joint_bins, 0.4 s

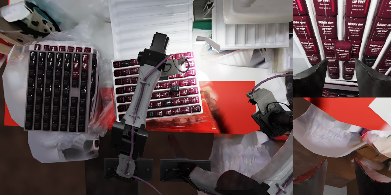R joints -45 109 101 -83 0 -83, 217 -404 244, -1 1 -100, 61 -79 -2, 46. L joints -15 131 113 -70 -1 67, 434 46 150, 4 0 -100, -99 -13 -4, 45. Camera 295 -2 939, 4 6 -100, 0 -100 -6

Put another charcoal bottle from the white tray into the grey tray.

128 128 128 128 128 128 134 146 157 177 101 130 146 117
